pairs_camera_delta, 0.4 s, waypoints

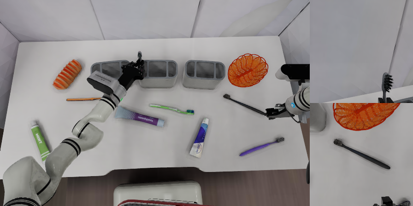R 409 48 773, 0 30 95, 100 0 1, 0. L -55 -152 828, 48 -74 47, 88 38 -30, 8. Camera 877, 1 -30 -95

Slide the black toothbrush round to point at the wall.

R: position x=+0 y=+0 z=+0 | L: position x=+4 y=+1 z=+1 rotation rx=+0.1 ry=+0.3 rz=+0.0 grip=+19
